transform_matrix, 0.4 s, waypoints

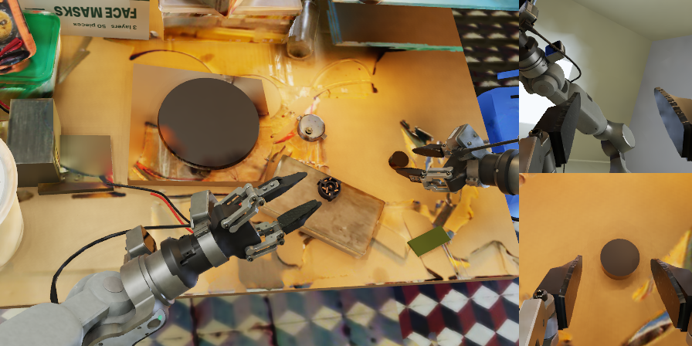R 544 -262 32, 46 46 -76, 71 -70 0, 54. L 412 -6 228, 36 -86 38, 33 49 81, 54. Camera 169 195 847, 39 -21 -90, -9 -98 18
right matrix: 0.536 0.711 0.456 0.544 0.545 -0.703 0.457 -0.262 0.645 0.003 -0.764 0.032; gripper: 0.054
left matrix: 0.876 0.327 0.356 0.412 0.165 0.491 -0.856 -0.006 -0.454 0.808 0.376 0.228; gripper: 0.054

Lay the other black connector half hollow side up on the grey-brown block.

right matrix: 0.535 0.712 0.455 0.555 0.546 -0.702 0.457 -0.253 0.645 0.004 -0.764 0.014; gripper: 0.011
left matrix: 0.859 0.342 0.381 0.405 0.174 0.505 -0.845 -0.017 -0.481 0.792 0.375 0.226; gripper: 0.055
